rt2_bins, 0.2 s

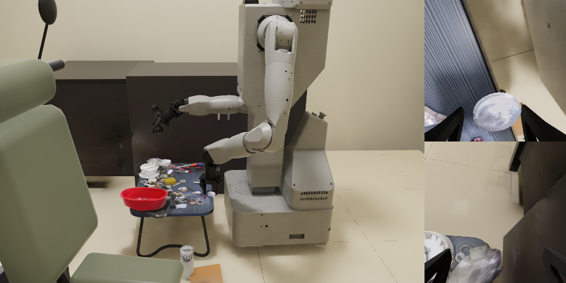R 588 -309 243, 77 -11 -63, 0 -98 18, 89. L 285 81 12, 0 0 -100, -94 34 0, 56. Base. Head 0 75. Camera 398 1864 943, -6 -94 -34, -100 7 0

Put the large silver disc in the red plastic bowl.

0 128 128 128 128 128 128 2 127 128 127 128 128 128 126 128 128 128 128 128
